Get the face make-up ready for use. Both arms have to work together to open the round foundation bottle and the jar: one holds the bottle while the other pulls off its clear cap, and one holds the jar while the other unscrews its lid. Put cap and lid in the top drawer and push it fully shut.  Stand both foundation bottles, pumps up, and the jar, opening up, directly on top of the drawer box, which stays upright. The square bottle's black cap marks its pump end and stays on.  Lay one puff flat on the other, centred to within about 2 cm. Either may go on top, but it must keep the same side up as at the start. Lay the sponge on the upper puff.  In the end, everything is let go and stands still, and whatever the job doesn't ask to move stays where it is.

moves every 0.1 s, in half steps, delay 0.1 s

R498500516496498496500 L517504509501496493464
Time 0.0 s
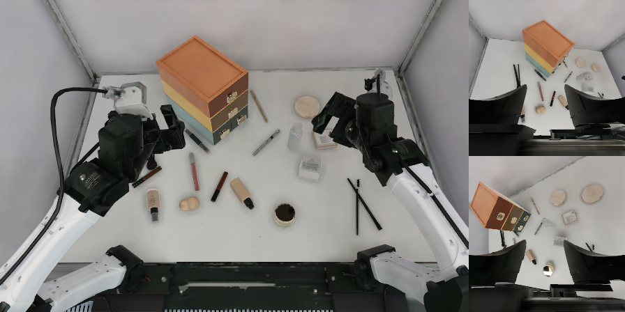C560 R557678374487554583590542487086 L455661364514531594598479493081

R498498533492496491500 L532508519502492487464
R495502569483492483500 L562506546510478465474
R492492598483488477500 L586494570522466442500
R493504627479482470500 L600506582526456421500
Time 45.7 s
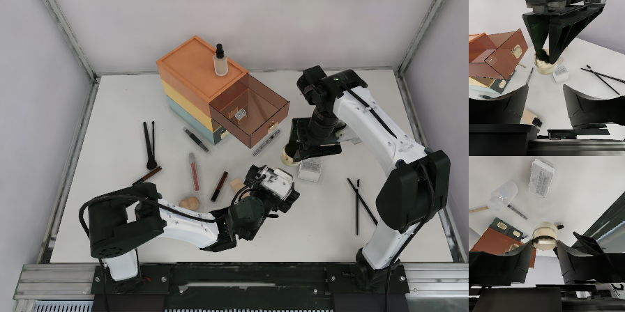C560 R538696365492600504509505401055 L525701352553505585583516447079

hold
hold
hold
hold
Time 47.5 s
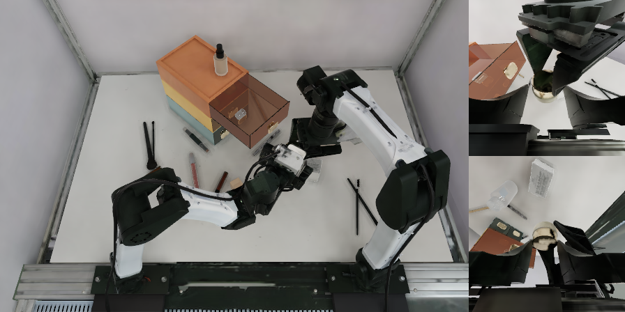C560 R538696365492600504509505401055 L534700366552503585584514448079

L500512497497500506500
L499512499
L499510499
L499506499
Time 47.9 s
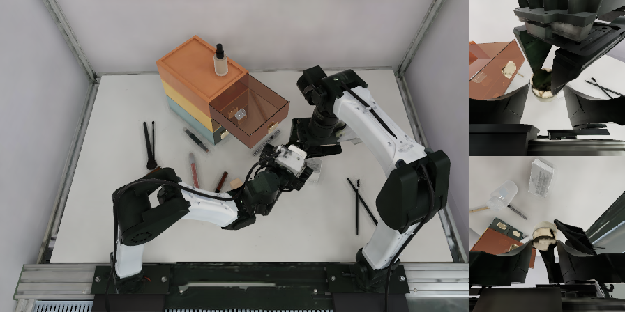C560 R538696365492600504509505401055 L534701366553505585584516447079

L499504499499500501466
L500500500500500500466
L500498500500500500475
L500498500500500500485
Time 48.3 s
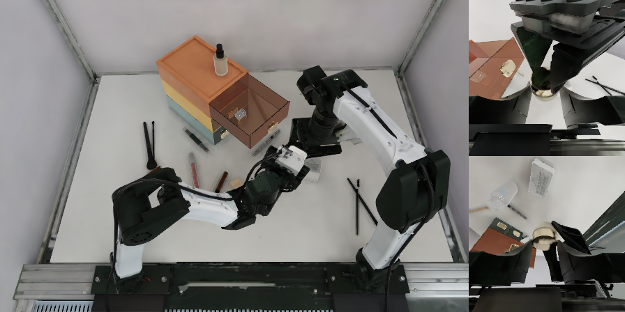C560 R538696365492600504509505401055 L534701366553505585583516447061

L500498500500500500485
L500498500500500500485
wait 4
R500500500503488500490
R501500501504476499490
R500500503507452499490
R500500503510432496490
R499500504513416496490
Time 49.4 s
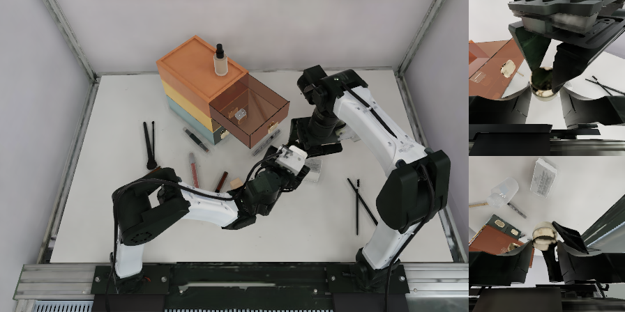C560 R538696365491599507526509404055 L535701366553506585583516447061

R499500507514406494490
R496500507514402494490
R494502508513400496490
R491502508513400496490 L496502501
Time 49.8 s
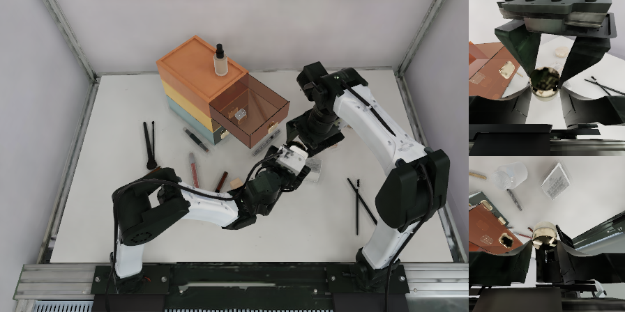C560 R538695366490599510559514421055 L535701366554505584583516446061

R489500508513400496490 L496504501
R490500507513400493490 L494504503
R489498506513398493490 L493504501
R489498506514398494490 L493504501
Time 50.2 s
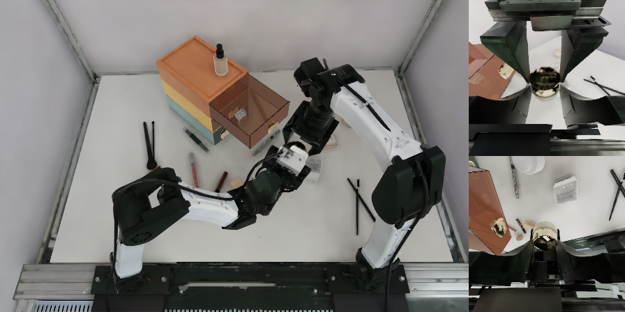C560 R538695366488599511588516454055 L535701366554505584582516446061

R489498503513398496490 L493504501
R489498503513400496490 L493504501
R489502503511400494490 L496498501
R489508503511400492490 L499492501503498494490
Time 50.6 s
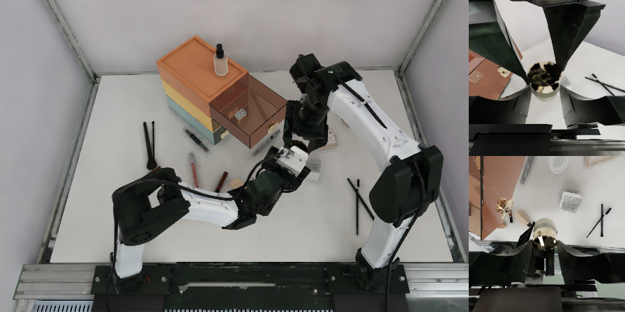C560 R537692366483598513599516505055 L535703366553508584583518446061

R489510503511400492490 L499488501503500494490
R487514504510402493490 L501488501503500494490
R484512507511402494490 L506486500504502493490
R483512511510412496490 L507484499504502493490
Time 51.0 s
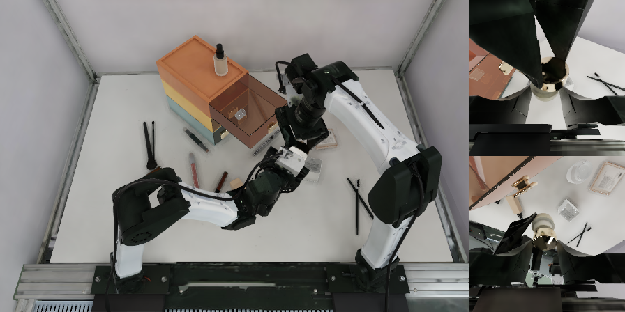C560 R537691365482598511590512543055 L534703366552508585583518447061

R483514511510420496490 L507486499503502494490
R487502510506444497490 L507488499503502494490
R490492510501464499490 L507490499
R493478510499480499490 L507492499
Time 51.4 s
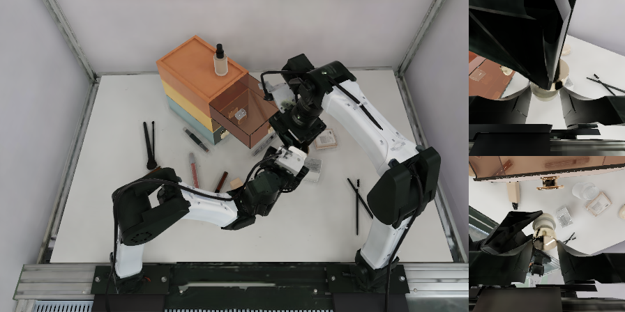C560 R537690365480598510573508568055 L534701366552505585584516448061

R491474508497488500490 L504498499
R491488506494494500490 L503506497
R493504504493496499490 L503510497497502506490
R491514506493498499490 L503510497497502506490
